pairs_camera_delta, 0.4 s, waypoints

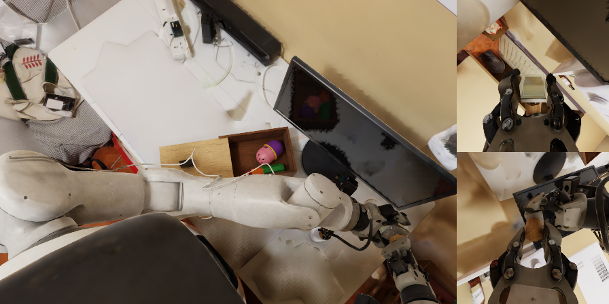R 360 203 746, 16 -50 85, -73 -64 -24, 35. L 376 172 805, 87 29 41, 47 -72 -50, 48. Camera 1041, 0 -27 -96

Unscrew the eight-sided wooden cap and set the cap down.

R: position x=-3 y=+6 z=-12 rotation rx=+0.0 ry=+0.1 rz=-0.1 grip=-35 | L: rotation rx=-0.1 ry=+0.0 rz=+0.0 grip=-43
